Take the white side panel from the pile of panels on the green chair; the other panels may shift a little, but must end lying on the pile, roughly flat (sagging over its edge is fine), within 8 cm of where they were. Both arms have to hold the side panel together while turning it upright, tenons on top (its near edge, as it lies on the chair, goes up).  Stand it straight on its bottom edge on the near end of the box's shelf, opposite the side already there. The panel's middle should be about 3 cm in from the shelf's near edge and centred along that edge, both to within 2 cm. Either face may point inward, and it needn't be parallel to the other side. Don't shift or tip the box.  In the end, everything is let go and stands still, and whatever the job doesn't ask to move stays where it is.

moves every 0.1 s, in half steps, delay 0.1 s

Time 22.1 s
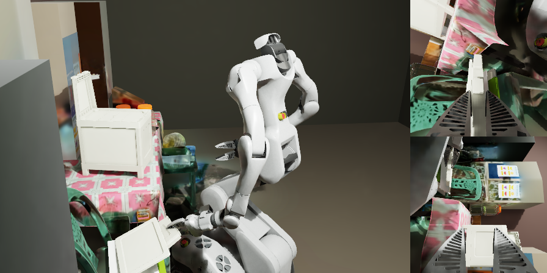C520 R511702742410500456500400500061e640643757 L456752636419544539553584514030e535631591 E500530

L503490498503502500470e511494494
L508500501500500500470
L507500502
L504500502
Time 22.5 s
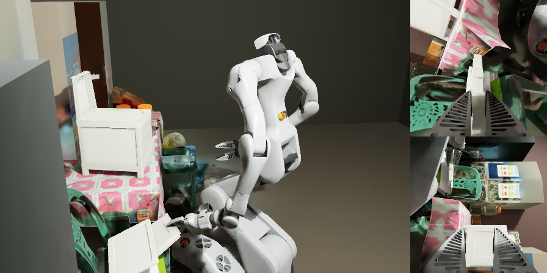C520 R511702742410500456500400500061e640643757 L456752636419544540553584515030e535630590 E500530

hold
hold
hold
hold
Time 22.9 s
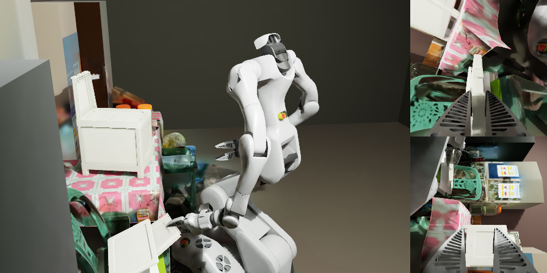C520 R511702742410500456500400500061e640643757 L457751637419544540552584514030e537630590 E500530

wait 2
L527498509
L552498518
L579496530
L593494534
L604494536
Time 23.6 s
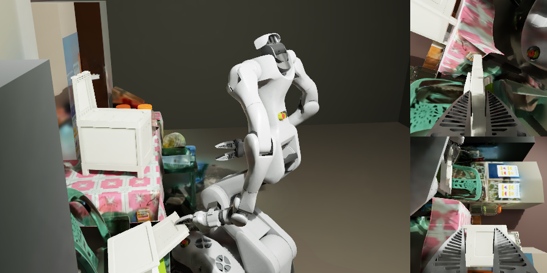C520 R511702742410500456500400500061e640643757 L471751642420544540552584514030e543630590 E500530

L603494534
L600488541500500500490e568496515
L597482546500502503490e570494519
L566448568498512514490
